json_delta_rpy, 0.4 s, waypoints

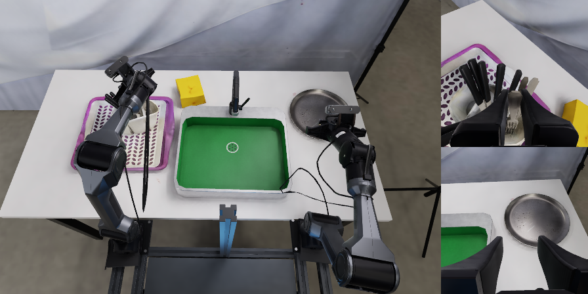R 285 -339 263, 79 -7 -61, -8 -100 1, 39. L 482 309 230, 59 43 -68, 67 -73 12, 14. Camera -170 3 974, 47 -1 -88, -2 -100 0

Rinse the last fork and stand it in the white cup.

{"right": {"position": {"x": 0.0, "y": 0.0, "z": 0.1}, "rotation": {"roll": 0.0, "pitch": -0.1, "yaw": 0.0}, "grip": 0.41}, "left": {"position": {"x": -0.1, "y": -7.5, "z": -21.4}, "rotation": {"roll": 0.1, "pitch": 0.6, "yaw": -1.0}, "grip": 0.00}}
